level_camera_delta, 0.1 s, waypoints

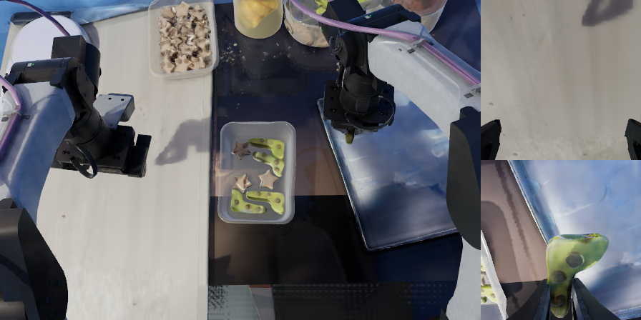R 125 754 383, -1 100 0, 99 1 -12, 14. L -258 725 313, 0 100 -1, 99 0 -15, 89. Camera 860, -7 91 40, 100 8 0

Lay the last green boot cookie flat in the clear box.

R457498494500451500498 L500500500500500501501
